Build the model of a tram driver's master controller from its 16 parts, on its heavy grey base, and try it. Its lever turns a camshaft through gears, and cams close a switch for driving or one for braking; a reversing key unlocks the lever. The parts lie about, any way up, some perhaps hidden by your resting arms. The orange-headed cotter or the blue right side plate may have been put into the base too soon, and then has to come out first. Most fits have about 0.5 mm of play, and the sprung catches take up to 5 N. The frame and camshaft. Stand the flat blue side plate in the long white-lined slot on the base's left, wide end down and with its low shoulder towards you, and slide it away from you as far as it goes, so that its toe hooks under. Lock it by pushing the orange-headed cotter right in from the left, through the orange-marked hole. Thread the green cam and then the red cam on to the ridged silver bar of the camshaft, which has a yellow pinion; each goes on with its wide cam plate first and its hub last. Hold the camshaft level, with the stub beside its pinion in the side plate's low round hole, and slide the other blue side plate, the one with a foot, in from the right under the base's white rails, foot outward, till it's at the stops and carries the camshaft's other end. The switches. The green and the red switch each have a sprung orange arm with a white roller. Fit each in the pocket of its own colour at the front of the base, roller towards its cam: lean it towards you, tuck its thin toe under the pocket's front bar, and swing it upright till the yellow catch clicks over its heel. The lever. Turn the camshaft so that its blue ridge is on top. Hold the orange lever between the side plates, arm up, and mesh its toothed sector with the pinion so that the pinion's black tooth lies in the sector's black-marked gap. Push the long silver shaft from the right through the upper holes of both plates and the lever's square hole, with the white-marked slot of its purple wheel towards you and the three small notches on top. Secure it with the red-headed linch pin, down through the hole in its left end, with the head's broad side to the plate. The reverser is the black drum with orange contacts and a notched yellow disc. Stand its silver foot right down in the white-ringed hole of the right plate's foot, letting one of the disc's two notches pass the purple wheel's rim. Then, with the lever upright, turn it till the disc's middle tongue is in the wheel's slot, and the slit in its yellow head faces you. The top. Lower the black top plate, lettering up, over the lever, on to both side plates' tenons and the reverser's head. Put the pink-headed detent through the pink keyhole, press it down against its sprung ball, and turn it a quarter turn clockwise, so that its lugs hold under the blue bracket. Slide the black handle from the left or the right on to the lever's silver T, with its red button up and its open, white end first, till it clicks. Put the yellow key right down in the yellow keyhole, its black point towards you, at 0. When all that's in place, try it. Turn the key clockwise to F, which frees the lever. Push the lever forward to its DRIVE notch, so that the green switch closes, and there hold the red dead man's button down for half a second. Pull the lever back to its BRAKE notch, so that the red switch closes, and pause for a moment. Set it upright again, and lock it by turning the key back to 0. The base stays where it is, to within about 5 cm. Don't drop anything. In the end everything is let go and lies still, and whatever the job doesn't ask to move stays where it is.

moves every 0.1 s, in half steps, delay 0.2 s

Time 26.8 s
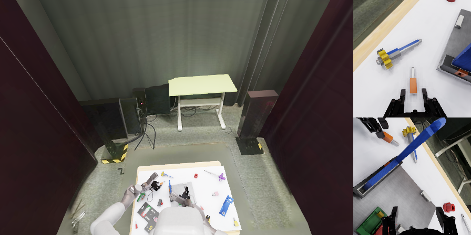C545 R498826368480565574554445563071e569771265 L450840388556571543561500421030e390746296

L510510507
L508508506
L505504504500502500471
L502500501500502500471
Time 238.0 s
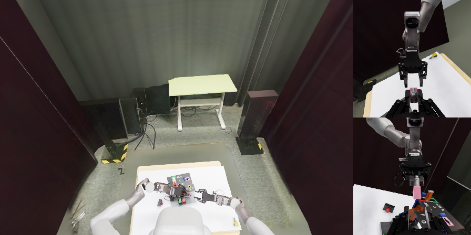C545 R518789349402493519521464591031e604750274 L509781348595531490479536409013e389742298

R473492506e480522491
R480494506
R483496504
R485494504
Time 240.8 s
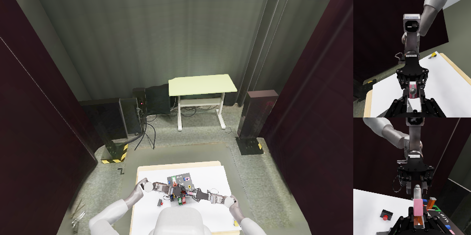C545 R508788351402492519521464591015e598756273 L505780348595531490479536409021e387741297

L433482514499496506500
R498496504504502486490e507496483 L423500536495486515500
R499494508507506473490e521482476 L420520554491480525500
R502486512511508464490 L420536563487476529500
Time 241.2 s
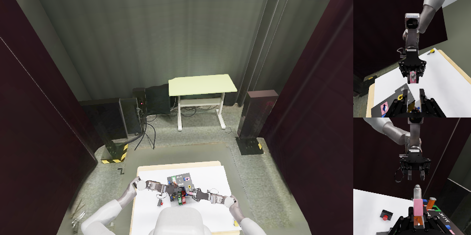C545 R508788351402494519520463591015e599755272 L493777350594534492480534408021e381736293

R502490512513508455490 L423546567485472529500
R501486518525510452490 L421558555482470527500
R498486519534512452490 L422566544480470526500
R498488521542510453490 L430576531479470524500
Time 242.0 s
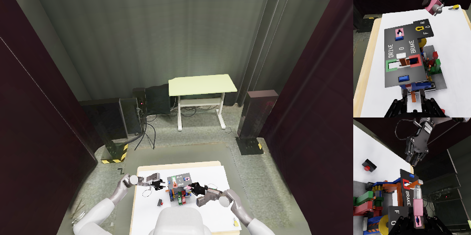C545 R508784361419539544498423564015e608746267 L464799369575565512508508401021e377731291

R493496517562494468490 L497514497
R493500517558488471490 L499504497
R496502518558486473490
R497500523561482474490
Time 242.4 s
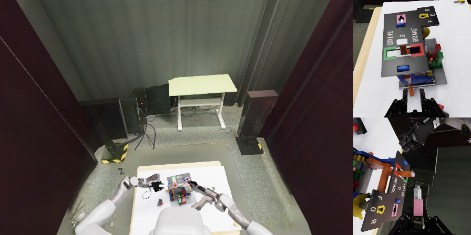C545 R508782367428534561476406524015e608746266 L462804369573567513512505401021e378733291

R497504523563478475490
R499504523561474474490
R501506522557470475490
R500504524557464475490
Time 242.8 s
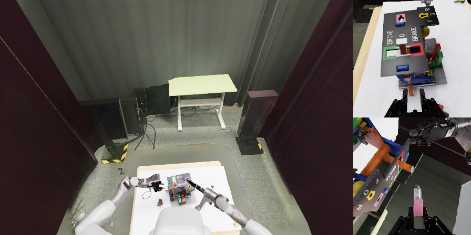C545 R507780371424518562459412476015e606748270 L462805369573567513512505401021e378733291

R501506529557462475490
R502504531553458473490
R501504529550454471490
R502502531548454471490
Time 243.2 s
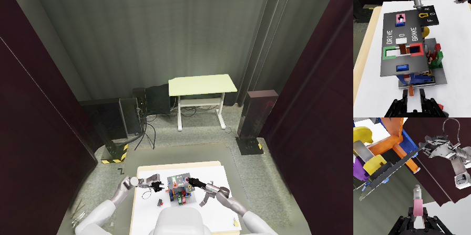C545 R506781374411510544459439432015e604748280 L462805369573567513512505401021e378734291

R502504531546454470490
R501506529540452467490
R501506527534452467490
R500506526530452465490
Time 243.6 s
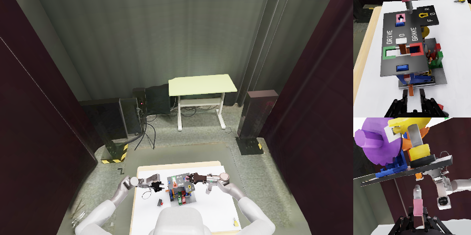C545 R505783377403520515479474406015e599746297 L462805369573567513512505401021e378734291

R500512524529450463490e454438600
R498512519524462471490e463440580
R504514517517472477490
R504512506508486486490
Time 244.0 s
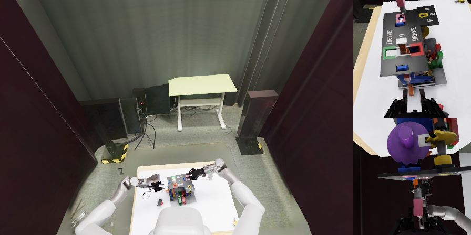C545 R505786379410542489510496401015e591739314 L462805369573567513512505401021e378734291

R499502506
hold
R504504500
R504504500
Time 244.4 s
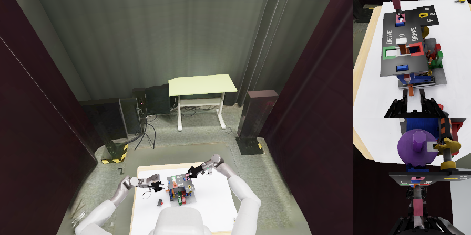C545 R505787381415550483520500402015e587734320 L462805369573567513512505401021e378734291

R504504500
R502504501
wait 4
L510484513504498506500
L520466524510494513500
L543442551517492521500
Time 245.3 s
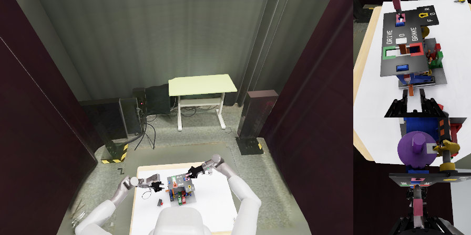C545 R506787381415550483519500402015e587734320 L462805369572568513513505401021e378733291

L557432569521492527500
L562436568521494522500
L556452557516496518500
L546466550514494517500
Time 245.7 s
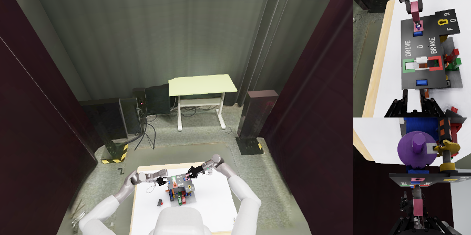C545 R505787381415550483519500402015e587734320 L469795380560576526518519403021e381732297

L536474537511496514500
L531484533510498513500
L527492533510496513500
L528492532508496512500
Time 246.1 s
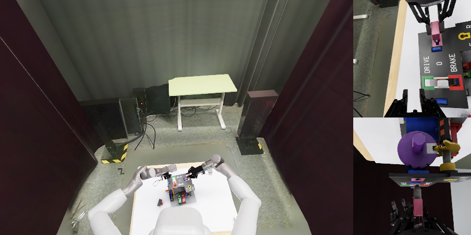C545 R505787381415550483519500402015e587734320 L477789389550579535518530406021e388731306

L522496525507496509500
L519496521506498507500
L510500511502498505500
L505504509502498505500
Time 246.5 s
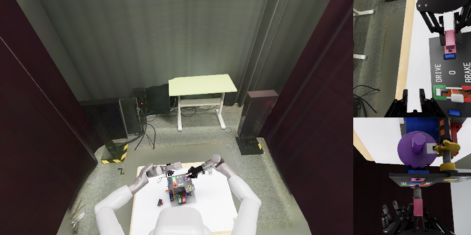C545 R505787381415550483519500402015e587734320 L482788395543581541518537409021e394731312

L503510508
L506514507502498505500
L506514507504498506500
L507516503
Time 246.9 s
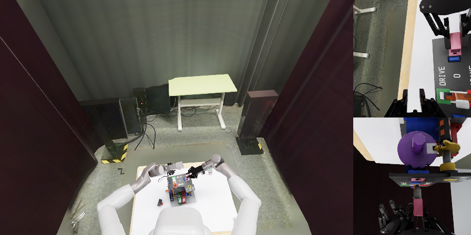C545 R505787381415550483519500402015e587734320 L483789397540581543518539410021e396731313

L504514502
L500508500
hold
hold
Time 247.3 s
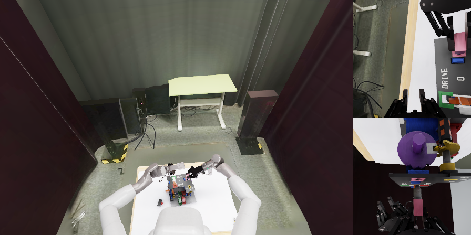C545 R505787381415550483519500402015e587734320 L484791398538581544518541410021e398732314

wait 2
R500506500
R500512500
R501516498
R501516498e503482508
R501516498e503476512
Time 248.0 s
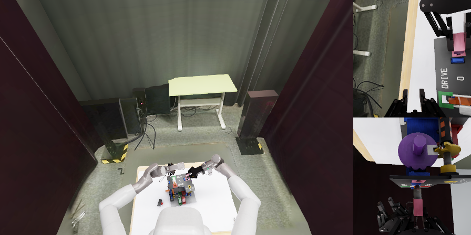C545 R505788381415550484519500402015e587734320 L484791398538581544518540410021e398732314

R506516501501500494490
R506516502
R502514501
R502508501e499488508
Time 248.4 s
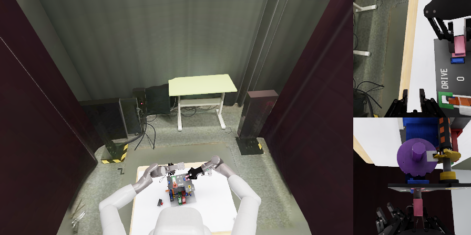C545 R505792381416551484519500402015e587732322 L484791398538581544518540410021e398732314

Re501486507
hold
hold
hold
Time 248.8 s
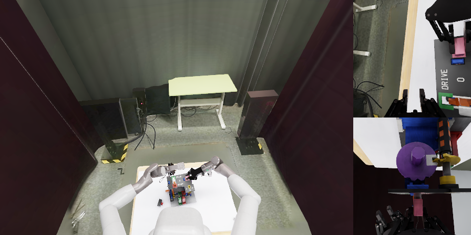C545 R505793381416551483519500402015e587730322 L484791398538581544518540410021e398732314

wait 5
R500506500
R500512500
R498512499
R499516497e495486511
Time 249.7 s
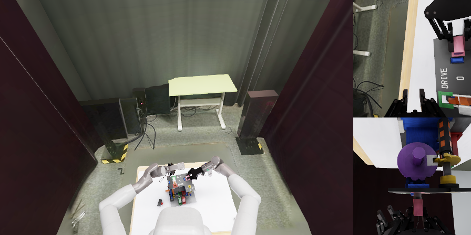C545 R506793381416551484519500402015e587730323 L484791398538581544518540410021e398732314

R499522497e494482513
R503520499
R500506500
R498504499
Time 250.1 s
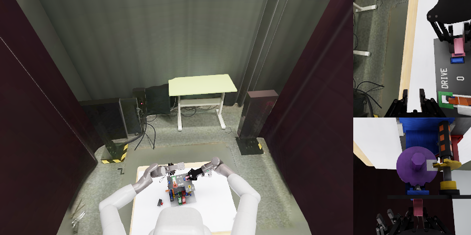C545 R506796381415551484519500402015e586728324 L484791398538581544518540410021e398732314

R499504497
R499504497
R500504500
R500504500
R500504500
R501504498
R501504498
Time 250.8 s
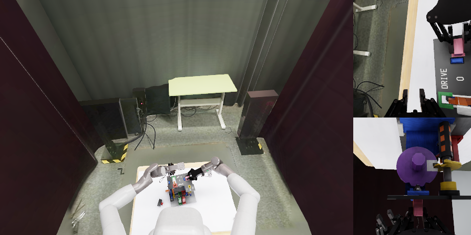C545 R505796381416551484519500402015e586728324 L484791398538581544518540410021e398732314

R501504498
R501504498
R501504498
R501504498
R500504500500514500490
R499504502500528500490
R504504502498542499490
R504504500498550499490
R504504495500552500490e566482448
R502504494498552499490e554484451
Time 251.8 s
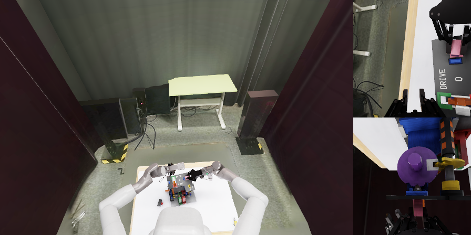C545 R505796382414551503496500400015e595727318 L484791398538581544518540410021e398732314

R503504493498550499490
R503502493498550499490
R503504493498550499490
R503502493497550501490
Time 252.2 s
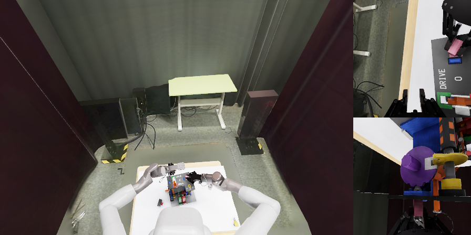C545 R505796384422551536459501409015e605725308 L484791398538581544518540410021e398732314

R503502493497550501490
R501504492497550501490
R500504491497550501490
R499504493497550501490
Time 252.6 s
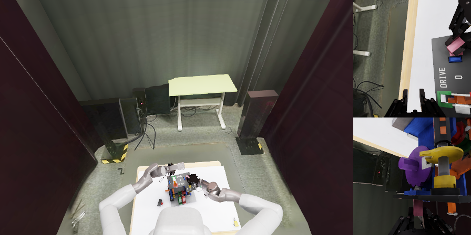C545 R507796384441551562428500431015e607728304 L484791398538581544518540410021e398732314

R497504492497550501490
R497504492497550501490
R497504492497540501490
R494502493499532502490
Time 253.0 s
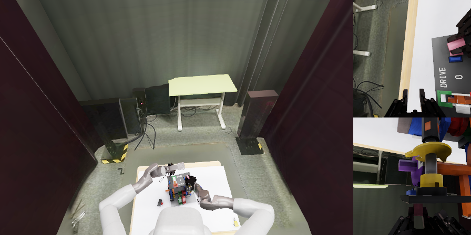C545 R508796385468551580407501463015e601737305 L484791398538581544518540410021e398732314

R495502496499518502490e473530497
R493504495e490516493
R497504497
R497502497
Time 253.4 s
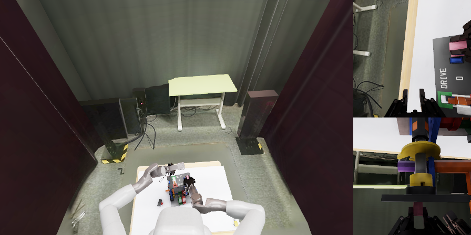C545 R508796384484551584402500481015e594744306 L484791398538581544518540410021e398732314

R497502497
R497502497
R497502497
R499502497
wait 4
R498502499500500500514
R498502499500500500511
R500502500500500500509
R502494505
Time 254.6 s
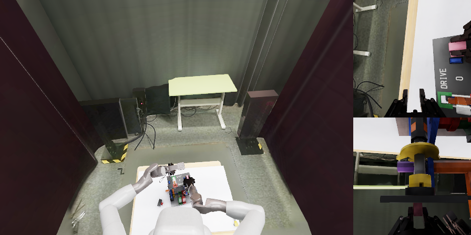C545 R507796384484552584402500481020e594744306 L484791398538581544518540410021e398732314

R502494505
R502494505
R505488493 L482492501500500500506
R508480482 L463484499500500500506
R507474464 L437492484496504500516
R507474453 L425504467492508499513
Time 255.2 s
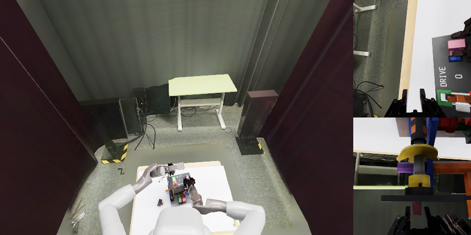C545 R508795383484552584402500481025e595744305 L482791398538582544518540410024e396731313

R506480457495502507500 L413526449487514499519
R506486466493506512500 L413544434483520499512
R511486479484514528500e519504471 L415560424478522501516
R513488484475522542500e523500467 L421564422478520501511
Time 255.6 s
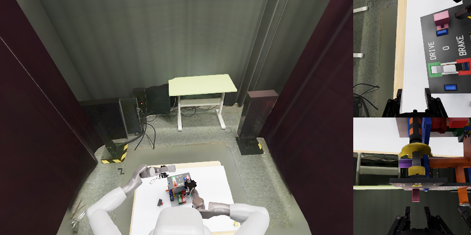C545 R509791376484552584402498482025e598743303 L470791392542583537512536407042e387728307

R521488496471528553500 L429568423478520499515
R521492502467530556500 L437572420477522499510
R526492511467532556500 L446578420476522500506
R523494512466530557500 L452582420478520501500
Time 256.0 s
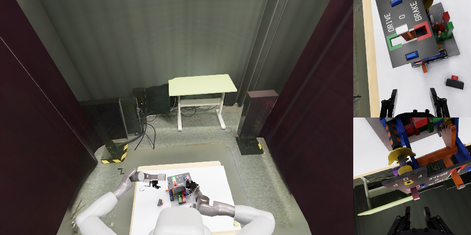C545 R512789372478562575407464502025e603742297 L454804374547587514493519402063e379726298

R527496514467530556500 L466586422480518500500
R530500517467532556500 L479588423480518500500
R527504518467532556500 L498572440485514500500
R529506519465532555500 L509556458491508500500
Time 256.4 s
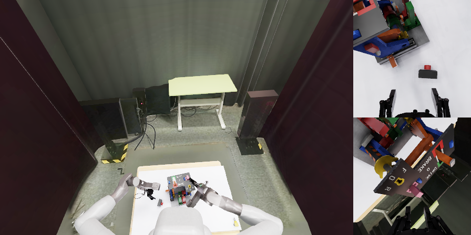C545 R515787374465568565433434533025e608739291 L446820359548587494479505402067e378728296

R529508519465532555500 L509528480
R528510521466532553500 L502512490
R527516518465532555500
R524518519465532555500
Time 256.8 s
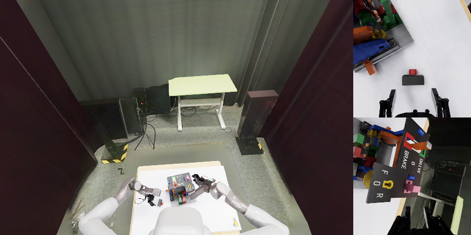C545 R518787378450565557473426562025e611738285 L447829352548587487474500404067e380731297

R523524517466530553500
R520526515469528552500
R516530509474522539500e482534477
R509530504482516527500e480530480
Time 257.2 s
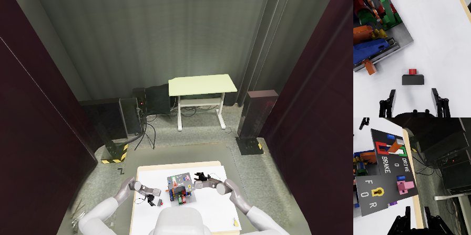C545 R522790381437556554516441579025e610741280 L447829352548587487474500404067e380731297

R500518500492508514500
R501510498
hold
hold
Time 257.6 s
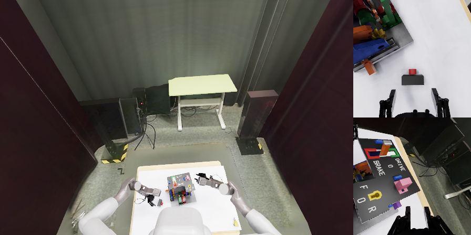C545 R524794382434551554532453583025e608745277 L447829352548587487474500404067e381732297

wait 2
L512518498
L521534496501502503500
L520530494
L514524493
L511524496
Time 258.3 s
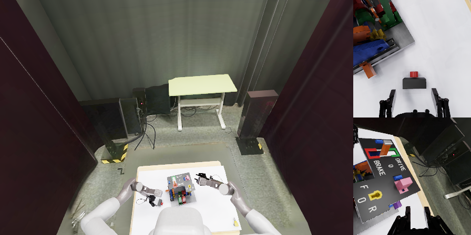C545 R524794382434551555532453583025e608745277 L449833352547587487473501404067e382733298

L513524490
L512520492
L509516495
L509514495
